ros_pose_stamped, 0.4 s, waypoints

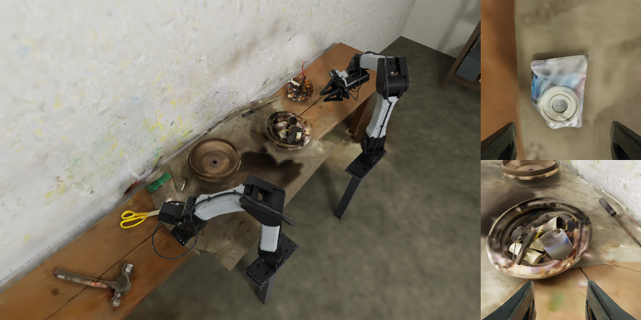R 290 -346 159, 44 80 -41, 88 -48 0, 37. L 274 460 40, 28 -2 -96, 3 -100 3, 68. Camera -227 701 1182, 42 -42 -80, -71 -70 0
right_pose: {position: {x: 0.2900, y: -0.3463, z: 0.1592}, orientation: {x: -0.722, y: -0.427, z: -0.469, w: 0.278}}
right_gripper: {position: 0.0373}
left_pose: {position: {x: 0.2741, y: 0.4601, z: 0.0401}, orientation: {x: 0.990, y: 0.016, z: 0.139, w: 0.014}}
left_gripper: {position: 0.0683}

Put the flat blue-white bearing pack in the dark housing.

right_pose: {position: {x: 0.2899, y: -0.3461, z: 0.1594}, orientation: {x: -0.723, y: -0.426, z: -0.468, w: 0.279}}
right_gripper: {position: 0.0364}
left_pose: {position: {x: 0.2962, y: 0.4651, z: 0.0087}, orientation: {x: 0.991, y: -0.015, z: 0.130, w: 0.003}}
left_gripper: {position: 0.0633}
